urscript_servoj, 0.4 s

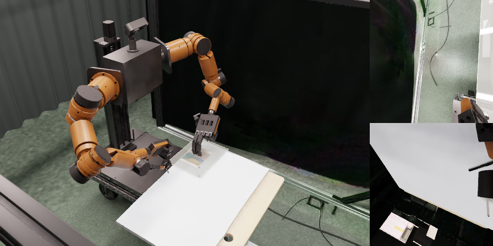R joints 155 -36 -24 106 -116 -22 -64, 324 -232 61, 71 -16 -69, -36 -92 -16, 0, tips -94 -88 132, -85 -94 128, -43 -76 100, -37 -90 42, -19 -109 34. L joints -96 -77 -83 99 -63 -59 -112, 339 156 32, -9 41 -91, 72 -61 -35, 151, tips -95 46 167, -185 204 102, -161 229 98, -37 91 43, -18 109 35. Camera 1210 -1358 1351, -46 68 -56, 83 56 0
servoj([2.7041, -0.6337, -0.4198, 1.8417, -2.0279, -0.3822, -1.1193]) # right
rq_move(255) # right
set_thumb([-0.094, -0.088, 0.132]) # right
set_index([-0.085, -0.094, 0.128]) # right
set_middle([-0.043, -0.076, 0.100]) # right
set_ring([-0.037, -0.090, 0.042]) # right
set_little([-0.019, -0.109, 0.034]) # right
servoj([-1.6688, -1.3508, -1.4540, 1.7208, -1.0969, -1.0255, -1.9567]) # left
rq_move(0) # left
set_thumb([-0.095, 0.046, 0.167]) # left
set_index([-0.185, 0.204, 0.102]) # left
set_middle([-0.161, 0.229, 0.098]) # left
set_ring([-0.037, 0.091, 0.043]) # left
set_little([-0.018, 0.109, 0.035]) # left

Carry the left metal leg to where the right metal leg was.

servoj([2.6474, -0.6518, -0.3221, 1.7657, -2.0737, -0.4838, -0.8618]) # right
set_index([-0.086, -0.095, 0.129]) # right
set_ring([-0.037, -0.090, 0.043]) # right
set_little([-0.019, -0.110, 0.034]) # right
set_thumb([-0.094, 0.046, 0.167]) # left
set_index([-0.185, 0.204, 0.101]) # left
